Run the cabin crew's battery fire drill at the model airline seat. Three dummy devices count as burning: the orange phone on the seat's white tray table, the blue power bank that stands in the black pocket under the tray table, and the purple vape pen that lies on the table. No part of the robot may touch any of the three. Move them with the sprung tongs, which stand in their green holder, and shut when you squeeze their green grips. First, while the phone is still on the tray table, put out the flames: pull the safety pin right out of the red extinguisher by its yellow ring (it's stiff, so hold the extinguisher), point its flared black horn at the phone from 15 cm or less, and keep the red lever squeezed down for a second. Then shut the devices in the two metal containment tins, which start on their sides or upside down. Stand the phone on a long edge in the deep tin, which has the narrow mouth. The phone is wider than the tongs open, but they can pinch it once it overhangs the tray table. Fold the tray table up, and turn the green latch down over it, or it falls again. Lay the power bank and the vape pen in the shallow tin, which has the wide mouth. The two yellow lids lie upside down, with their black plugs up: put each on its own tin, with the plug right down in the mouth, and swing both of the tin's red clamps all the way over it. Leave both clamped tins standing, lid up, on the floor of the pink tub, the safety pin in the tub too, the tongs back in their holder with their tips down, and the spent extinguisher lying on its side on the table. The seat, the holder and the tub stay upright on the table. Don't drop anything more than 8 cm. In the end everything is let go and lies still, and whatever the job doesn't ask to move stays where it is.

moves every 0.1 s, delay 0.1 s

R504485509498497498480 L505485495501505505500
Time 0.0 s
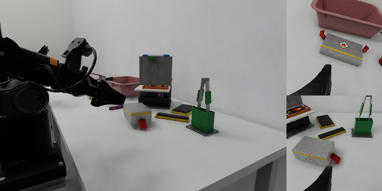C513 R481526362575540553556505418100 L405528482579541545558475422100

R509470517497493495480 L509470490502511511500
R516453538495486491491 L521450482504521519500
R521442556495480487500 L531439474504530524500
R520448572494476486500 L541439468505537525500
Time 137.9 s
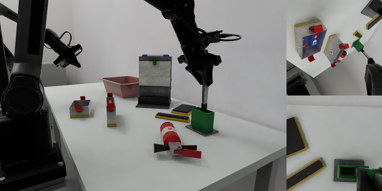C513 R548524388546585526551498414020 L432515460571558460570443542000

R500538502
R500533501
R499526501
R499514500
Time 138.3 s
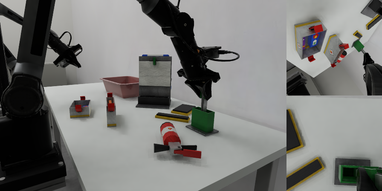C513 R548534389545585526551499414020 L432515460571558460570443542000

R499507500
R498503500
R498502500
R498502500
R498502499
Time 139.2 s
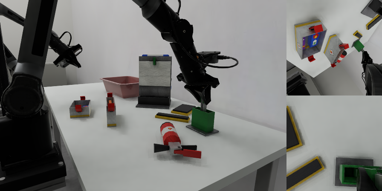C513 R548537389546585526552499414019 L432515460571558460570443542000

hold
R500500500500500500540
R500500500500500500540
R499500499500500500540
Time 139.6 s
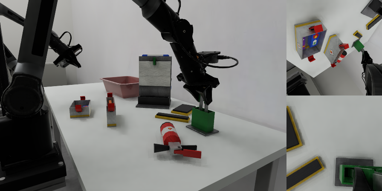C513 R548537389546585527552499415039 L432515460571558460570443542000

R499500499499500500540
R500500500500500500530
R500499500500500500514
hold
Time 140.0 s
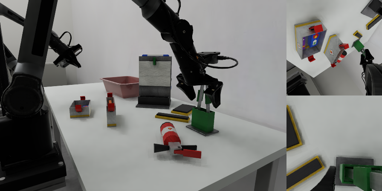C513 R548537389545585526552499415092 L432515460571558460570443542000

hold
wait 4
R495488497
R490476494
R476473495503503498500
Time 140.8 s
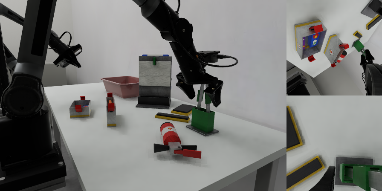C513 R547535389546585527552499415093 L432515460571558460570443542000

R465478497505505497500
R458499514508498490500
R458516532509490483500
R469522545510483481500
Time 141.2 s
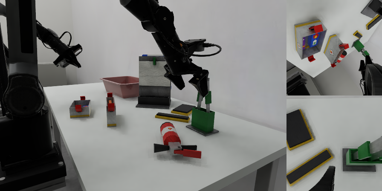C513 R536530389552580531550501414093 L432515460571558460570443542000

R480515540509483487500
R483513550512477489500
R492522555510473493500
R499531558506471494500
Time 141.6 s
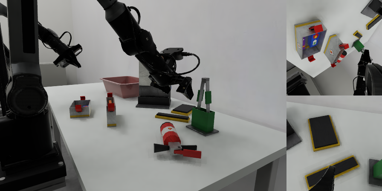C513 R530535402557566549566499425093 L432515460571558460570443542000

R504528546503478496500
R507520534502485496500
R505511520501492498500
R502506510501495499500
